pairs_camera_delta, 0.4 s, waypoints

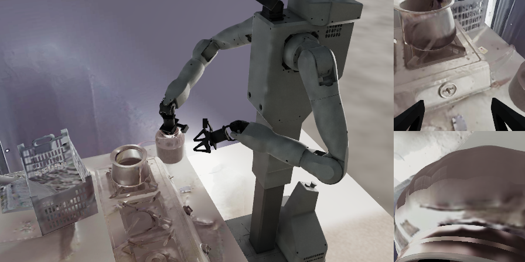R -141 24 2191, 4 68 73, -41 68 -61, 23. L -5 62 1869, -91 33 26, 3 -56 83, 69. Base. Head 0 54. Camera 1393, 0 -83 -56

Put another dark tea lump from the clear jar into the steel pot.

R: position x=+9 y=+5 z=+12 rotation rx=+2.3 ry=-4.7 rz=-5.2 grip=+2 | L: position x=+0 y=+0 z=+0 rotation rx=+0.0 ry=-0.1 rz=+0.0 grip=-1 | base forward=+0 left=+0 turn_left=+0.0 | head pan=+0.0 tilt=-0.1
